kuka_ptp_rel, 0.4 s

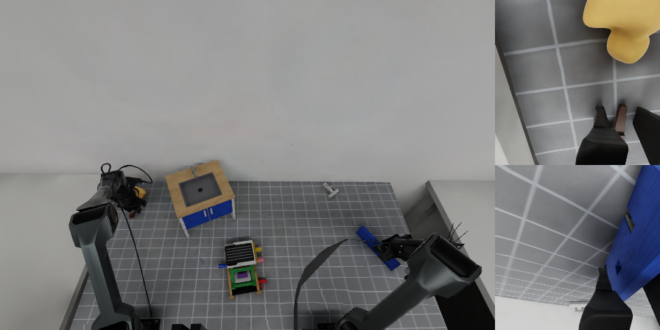R joints -53 120 -61 47 45 57, 293 -508 48, 43 27 -86, -53 85 0, 39. L joints 18 142 -104 1 57 24, 448 445 12, -2 -1 -100, -18 -98 1, 31. Camera -78 -27 965, 63 1 -78, 1 -100 0

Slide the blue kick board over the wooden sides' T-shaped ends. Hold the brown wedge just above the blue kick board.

R: PTP_REL {A1 0.67, A2 1.10, A3 -0.08, A4 1.10, A5 -0.95, A6 -0.76}
R: GRIP(39.7)
L: PTP_REL {A1 0.06, A2 -0.19, A3 0.15, A4 0.00, A5 0.17, A6 0.06}
L: GRIP(30.0)
